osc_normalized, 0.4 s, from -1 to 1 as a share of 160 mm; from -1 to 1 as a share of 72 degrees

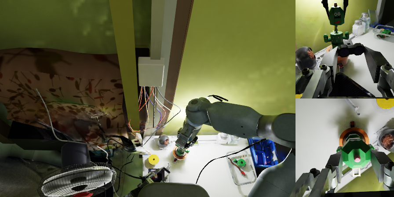R 403 -115 167, -12 7 -99, 56 83 -1, 39. L 278 -28 153, 67 -72 -17, -73 -68 0, 38. Camera 15 54 1300, 49 1 -87, 2 -100 0

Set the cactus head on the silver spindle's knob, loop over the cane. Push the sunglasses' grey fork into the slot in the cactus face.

[0.001, 0.001, -0.002, 0.000, 0.000, 0.001, 1.00, 0.196, -0.137, -0.050, -0.002, -0.002, 0.032, 1.00]
